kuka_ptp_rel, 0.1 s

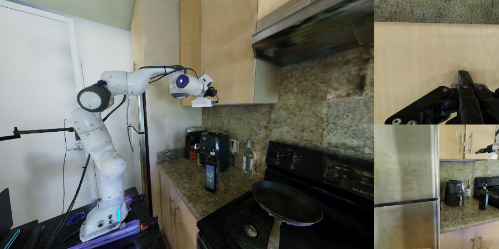R joints 10 -18 -27 -108 74 149 -85, 634 -169 651, 95 26 -14, -26 96 0, 0. Camera -41 -739 563, 61 78 -14, 79 -61 -1

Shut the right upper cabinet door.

PTP_REL {A1 0.00, A2 0.29, A3 0.06, A4 0.24, A5 0.28, A6 0.17, A7 -0.02}
